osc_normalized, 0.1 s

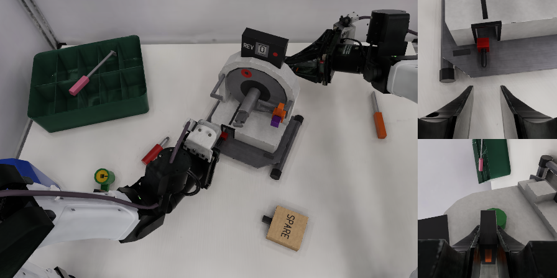R 490 -123 180, 40 88 -26, -10 -24 -97, 16. L 318 49 73, 81 -45 -37, -50 -87 -3, 29. Camera -3 6 703, 50 7 -86, 4 -100 -5

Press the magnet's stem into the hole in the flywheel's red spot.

[0.000, 0.000, 0.000, 0.000, 0.000, 0.000, 0.91, 0.011, -0.004, -0.012, 0.000, 0.000, 0.000, 0.35]
